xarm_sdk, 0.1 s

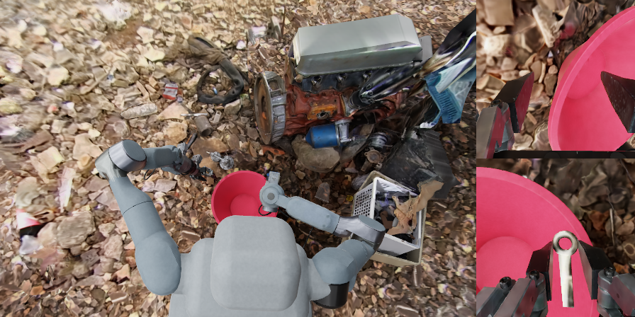R 377 -122 189, 31 -10 -95, -15 -99 6, 24. L 433 170 162, -5 -51 -86, 7 -86 51, 60. Camera 1 34 1577, 36 0 -93, 4 -100 1
right.set_servo_cartesian([376.9, -121.9, 189.4, 176.6, -18.5, -7.6])
right.set_gripper_position(202)
left.set_servo_cartesian([432.9, 169.9, 162.1, 149.2, 4.5, 2.2])
left.set_gripper_position(503)

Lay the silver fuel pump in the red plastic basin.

right.set_servo_cartesian([370.7, -98.8, 168.2, 175.8, -17.1, -7.8])
right.set_gripper_position(0)
left.set_servo_cartesian([443.9, 171.9, 169.4, 152.5, 3.9, 11.1])
left.set_gripper_position(511)
